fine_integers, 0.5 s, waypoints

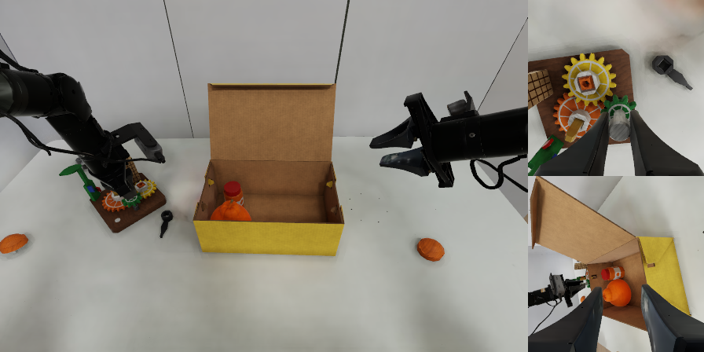R 385 -215 197, 50 66 -55, -19 -54 -82, 35. L 424 269 78, 9 -11 -99, -79 -61 -1, 18. Camera 15 -16 491, 73 1 -68, -1 -100 -2
38498,-21453,19723,-21331,5157,-4695,3468,42401,26910,7839,27600,-13632,2056,1817

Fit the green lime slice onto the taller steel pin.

38506,-21470,19694,-21351,5161,-4690,3446,42172,26987,6038,27565,-13535,1862,0
